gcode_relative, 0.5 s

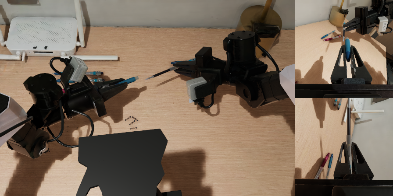R 411 -144 137, 48 75 -45, 56 14 82, 8. L 364 2 169, 36 -93 -9, -84 -36 40, 10. Camera -11 7 851, 44 -8 -90, -13 -99 3

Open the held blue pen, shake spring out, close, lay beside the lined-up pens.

T1 G91 G1 X-0.4 Y0.0 Z15.5 A-0.1 B0.3 C0.0 S0.0
T2 G91 G1 X2.1 Y-5.6 Z-1.0 A0.0 B0.0 C0.0 S0.0
